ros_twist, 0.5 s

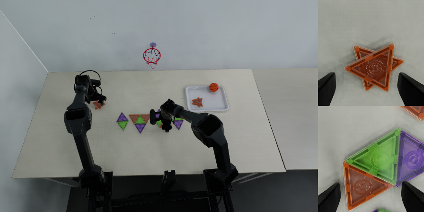R 332 -46 18, 10 0 -100, 100 1 10, 76. L 459 378 36, 0 0 -100, -19 -98 0, 76. Camera -126 21 1024, 49 -3 -87, -2 -100 2

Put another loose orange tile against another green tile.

right_twist: {linear: {x: 0.014, y: -0.021, z: 0.039}, angular: {x: -0.01, y: 0.01, z: -0.10}}
right_gripper: {position: 0.076}
left_twist: {linear: {x: 0.003, y: -0.001, z: -0.020}, angular: {x: 0.00, y: 0.00, z: 0.00}}
left_gripper: {position: 0.077}
